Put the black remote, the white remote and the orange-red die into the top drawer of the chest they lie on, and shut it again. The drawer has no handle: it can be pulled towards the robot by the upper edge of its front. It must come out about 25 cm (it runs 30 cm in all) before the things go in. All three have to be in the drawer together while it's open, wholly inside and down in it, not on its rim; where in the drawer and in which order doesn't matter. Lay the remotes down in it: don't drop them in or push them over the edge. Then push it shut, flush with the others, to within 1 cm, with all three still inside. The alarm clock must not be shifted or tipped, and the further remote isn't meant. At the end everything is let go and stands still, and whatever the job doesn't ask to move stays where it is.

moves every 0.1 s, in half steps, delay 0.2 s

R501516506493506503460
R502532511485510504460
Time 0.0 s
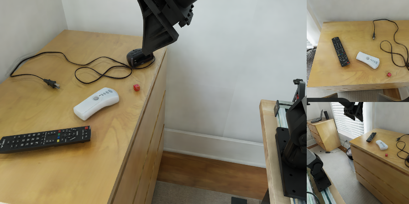C539 R496551364425563520525499597074

R505560521474520506460
R509584526463526508462
R506592523458528512484
R501588520455528515500
R495578518455526520500
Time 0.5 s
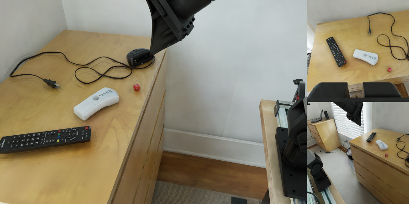C539 R499563369427565522538512592000

R492572519455526522500
R492572519455528522500
R492576519455528522500
R492578519453528521500
R492584521455528520500
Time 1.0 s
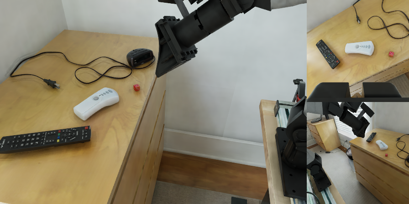C539 R501580375426563521553538576000

R493586520453528518500
R493584520455528520500
R495582521455528520500
R494580523456528521500
R494578523458528522500
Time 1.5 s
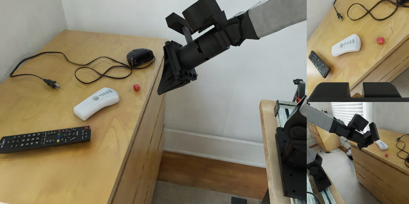C539 R502598380425563519563560550000

R493578524461526521500
R491556516470520518500
R486548517470520518500
R480540515470520518500
R482538515472518515500
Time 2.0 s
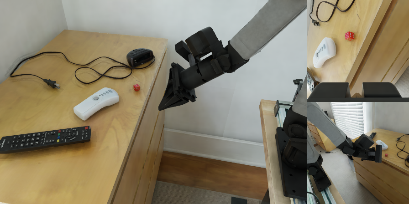C539 R502614385424562518564573523000

R483536510471520514500
R477524508471520514500
R475520507472520515500
R482512505478514511500
R481504503483510510500
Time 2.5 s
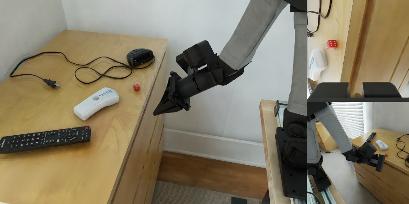C539 R499622387422560519561579503000

R478500504487508508500
R479504502485508507500
R486510500485506504500
R486514495486506502500
R485514494486506502500
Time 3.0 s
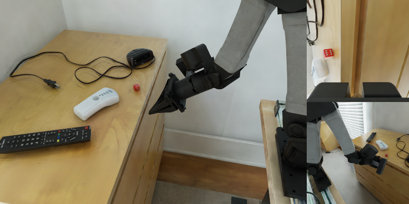C539 R495622390420557520557582494000

R486512492487504501500
R492512494490504500500
R496510495493502500500
R499512494494502498500
R500514493494500498500
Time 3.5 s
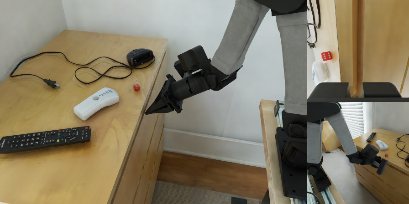C539 R493622390420556520555583489000

R502514494494500498500
R502512494
R501506496
hold
hold
